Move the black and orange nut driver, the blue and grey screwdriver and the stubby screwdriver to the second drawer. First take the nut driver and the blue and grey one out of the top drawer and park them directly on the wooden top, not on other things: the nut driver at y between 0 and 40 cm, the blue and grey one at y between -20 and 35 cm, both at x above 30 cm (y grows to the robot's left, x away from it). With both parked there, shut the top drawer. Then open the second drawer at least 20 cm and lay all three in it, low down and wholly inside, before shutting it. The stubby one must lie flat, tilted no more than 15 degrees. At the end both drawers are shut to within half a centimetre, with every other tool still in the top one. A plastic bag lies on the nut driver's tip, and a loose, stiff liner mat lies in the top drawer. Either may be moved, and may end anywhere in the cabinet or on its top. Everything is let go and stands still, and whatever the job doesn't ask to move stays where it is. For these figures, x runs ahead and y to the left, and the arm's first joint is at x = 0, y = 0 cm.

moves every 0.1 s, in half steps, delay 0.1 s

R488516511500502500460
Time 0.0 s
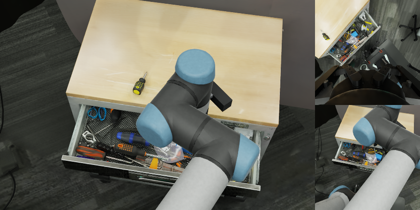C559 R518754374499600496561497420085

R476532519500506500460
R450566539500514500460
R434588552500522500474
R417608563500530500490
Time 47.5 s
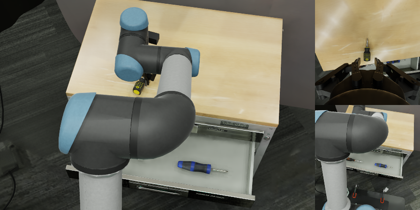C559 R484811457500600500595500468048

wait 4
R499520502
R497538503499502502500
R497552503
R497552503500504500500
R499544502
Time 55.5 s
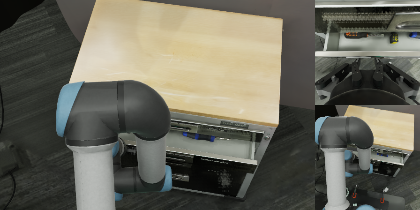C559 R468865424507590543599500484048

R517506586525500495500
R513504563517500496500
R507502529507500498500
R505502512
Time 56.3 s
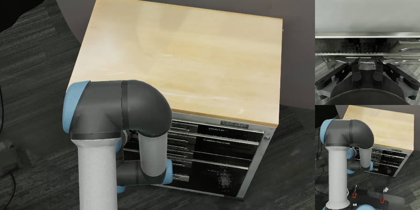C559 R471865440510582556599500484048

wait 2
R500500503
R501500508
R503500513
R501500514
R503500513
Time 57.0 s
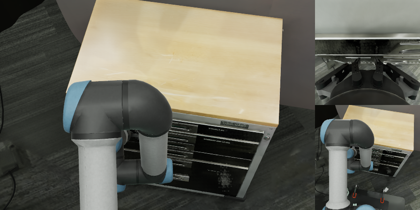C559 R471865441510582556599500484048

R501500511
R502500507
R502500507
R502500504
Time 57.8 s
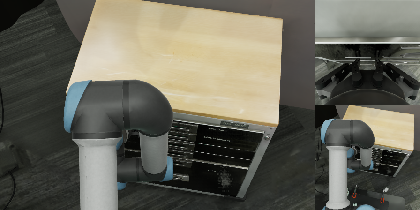C559 R471866443510582556599500484048

R497498479
R493496458
R487494419
R480490398
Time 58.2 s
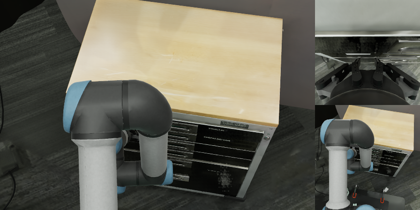C559 R471865438510582556599500483048

R482490405
R485492430
R491496467
R494500485
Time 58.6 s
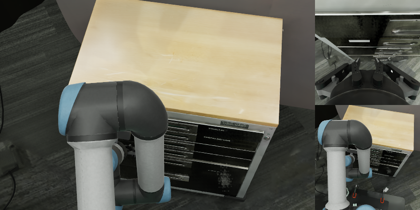C559 R468864423510582556599500483048

R498500496
R498500496
hold
hold
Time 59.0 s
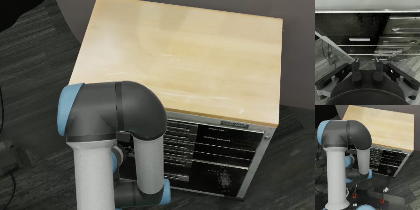C559 R468864422510582556599500483048

hold
hold
hold
hold
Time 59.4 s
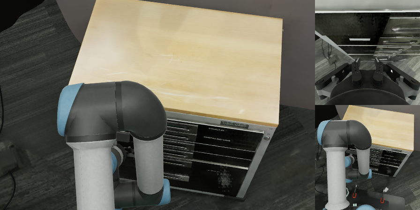C559 R468864422510582556599500484048

hold
hold
hold
hold
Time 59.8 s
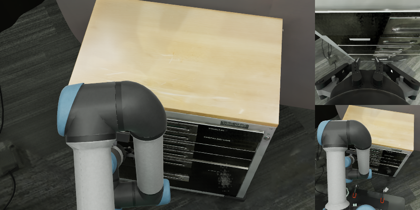C559 R468864422510582556599500484048

done
